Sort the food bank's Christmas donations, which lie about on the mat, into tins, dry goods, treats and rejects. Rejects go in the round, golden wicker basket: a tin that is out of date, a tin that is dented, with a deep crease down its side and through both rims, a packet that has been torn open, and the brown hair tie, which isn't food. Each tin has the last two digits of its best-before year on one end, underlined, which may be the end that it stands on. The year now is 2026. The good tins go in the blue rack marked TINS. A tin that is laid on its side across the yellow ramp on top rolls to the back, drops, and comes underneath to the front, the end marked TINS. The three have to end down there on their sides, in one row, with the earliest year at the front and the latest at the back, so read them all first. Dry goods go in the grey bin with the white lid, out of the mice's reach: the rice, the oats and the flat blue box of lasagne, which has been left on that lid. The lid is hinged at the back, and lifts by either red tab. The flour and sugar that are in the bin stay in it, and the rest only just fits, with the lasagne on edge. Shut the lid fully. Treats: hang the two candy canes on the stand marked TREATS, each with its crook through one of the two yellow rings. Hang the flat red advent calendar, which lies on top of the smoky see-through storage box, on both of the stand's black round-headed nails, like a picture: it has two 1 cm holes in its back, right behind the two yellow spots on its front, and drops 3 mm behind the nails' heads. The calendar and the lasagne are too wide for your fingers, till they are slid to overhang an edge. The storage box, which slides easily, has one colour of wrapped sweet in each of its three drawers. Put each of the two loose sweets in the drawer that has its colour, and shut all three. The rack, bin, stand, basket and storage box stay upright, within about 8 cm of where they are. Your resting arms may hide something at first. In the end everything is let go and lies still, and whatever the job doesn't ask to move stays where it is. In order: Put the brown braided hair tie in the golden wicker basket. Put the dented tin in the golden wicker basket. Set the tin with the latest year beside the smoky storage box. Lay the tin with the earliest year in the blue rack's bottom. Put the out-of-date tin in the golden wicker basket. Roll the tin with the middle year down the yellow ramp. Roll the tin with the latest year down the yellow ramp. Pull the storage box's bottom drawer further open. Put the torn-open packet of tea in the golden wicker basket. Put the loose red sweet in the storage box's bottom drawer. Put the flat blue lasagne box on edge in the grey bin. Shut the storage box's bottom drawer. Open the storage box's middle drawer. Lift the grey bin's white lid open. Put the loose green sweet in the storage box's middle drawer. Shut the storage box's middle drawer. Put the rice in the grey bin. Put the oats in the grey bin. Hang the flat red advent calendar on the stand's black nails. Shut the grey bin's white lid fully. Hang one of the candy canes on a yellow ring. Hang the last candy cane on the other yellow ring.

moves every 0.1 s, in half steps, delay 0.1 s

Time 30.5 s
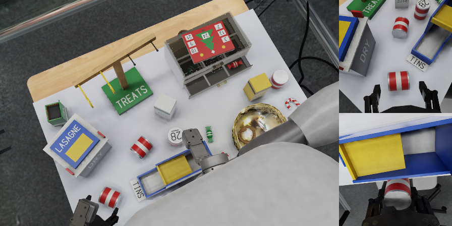C575 R520731258486599493595515529050e596641299 L457730250528571565592500461073e454638142

R544488513501492504490
R552490522501484504490
R567492535501482502490
R542494525501488502490
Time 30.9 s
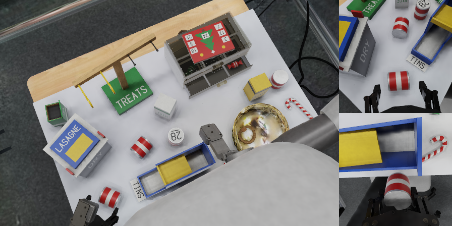C575 R530729261483598492591519536050e607633300 L457730250528571565592500461073e454638142

R539494531500484500490
R545492537496474499490
R545496545499476498490
R536488553496476501490
